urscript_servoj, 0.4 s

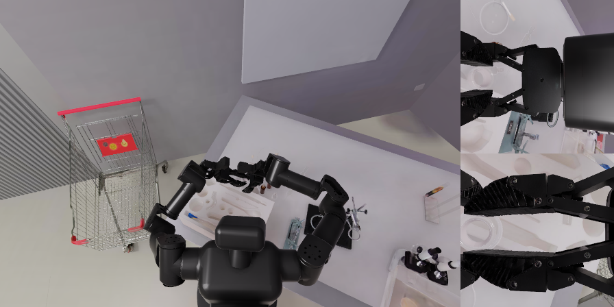R joints -74 -38 78 -107 -32 59 47, 452 -36 226, 1 42 -91, 100 -3 0, 54. L joints -36 28 -35 -103 10 38 -68, 456 -28 288, -2 -85 -53, -100 3 -1, 31. Camera -127 19 1478, 53 2 -85, 2 -100 -1
servoj([-1.2941, -0.6668, 1.3659, -1.8589, -0.5657, 1.0381, 0.8257]) # right
rq_move(125) # right
servoj([-0.6348, 0.4944, -0.6076, -1.8029, 0.1710, 0.6635, -1.1918]) # left
rq_move(180) # left

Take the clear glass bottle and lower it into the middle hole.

servoj([-1.2933, -0.6659, 1.3624, -1.8523, -0.5664, 1.0367, 0.8285]) # right
rq_move(96) # right
servoj([-0.6343, 0.4946, -0.6075, -1.8032, 0.1722, 0.6633, -1.1947]) # left
rq_move(205) # left
